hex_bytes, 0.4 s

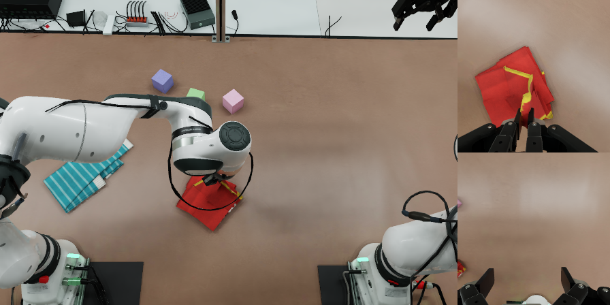R 500 647 682, -4 100 -8, 100 4 4, 89. L -9 970 382, -9 99 13, 84 0 55, 12. Camera 1145, 1 90 44, 100 -2 0

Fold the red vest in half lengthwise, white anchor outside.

8008008008008008000009D28934705FEAB1D48FFE
